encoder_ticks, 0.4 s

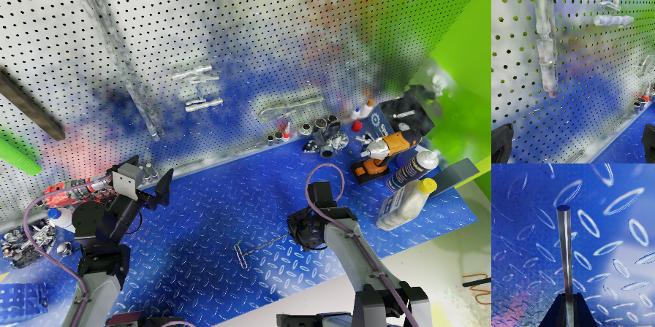R joints 4 87 45 -40 -16 69, 255 -166 65, 11 28 -95, -88 -41 -22, 5. L joints 7 62 27 31 29 2, 360 195 280, 93 -37 -6, -37 -93 1, 89. Camera 71 -22 892, 44 -1 -90, 0 -100 1
2097,3036,2558,1589,1868,2833,5,2127,2757,2360,2397,2378,2068,89

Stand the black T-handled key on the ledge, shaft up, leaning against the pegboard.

2178,2965,2587,1643,1886,2728,0,2127,2757,2360,2397,2378,2068,89
